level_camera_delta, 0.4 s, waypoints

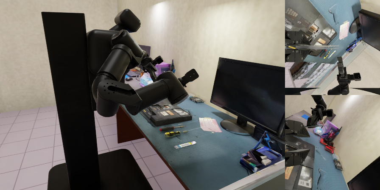R 181 300 1013, 13 27 95, 56 77 -30, 35. L 92 317 1252, 21 47 -86, -59 -63 -50, 9. Camera 500, 0 32 95, 100 0 0

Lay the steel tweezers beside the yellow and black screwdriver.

R508460554536489503501 L529463442466488500491
